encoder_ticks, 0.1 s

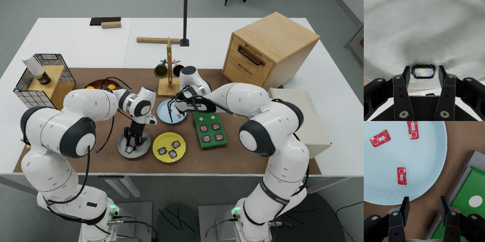R joints 23 19 7 -110 -7 128 4, 530 -62 52, 0 0 -100, 53 -84 0, 47. L joints -13 12 -16 -129 5 100 3, 319 252 18, -54 34 -77, -54 -84 1, 48. Camera -156 -12 1037, 53 -2 -85, -1 -100 2
2305,2270,2132,802,1973,3505,2098,47,1897,2182,1864,581,2110,3187,2078,48

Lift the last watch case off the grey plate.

2304,2264,2133,796,1974,3506,2097,46,1896,2182,1864,581,2114,3182,2076,48
